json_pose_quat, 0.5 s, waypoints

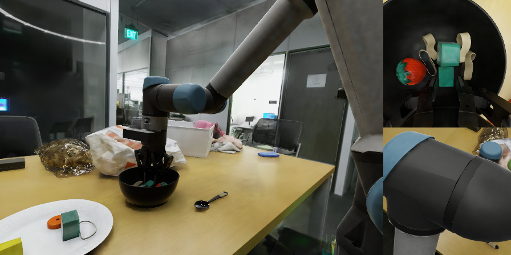R 525 133 43, 0 0 -100, 98 20 0, 30. Camera 95 492 276, 62 -77 -12, -77 -63 7
{"arm": {"position": [0.525, 0.133, 0.043], "rotation": [0.000, -0.634, -0.773, -0.002], "gripper": 0.030}}

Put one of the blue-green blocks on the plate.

{"arm": {"rotation": [0.001, -0.634, -0.773, -0.001], "gripper": 0.017}}
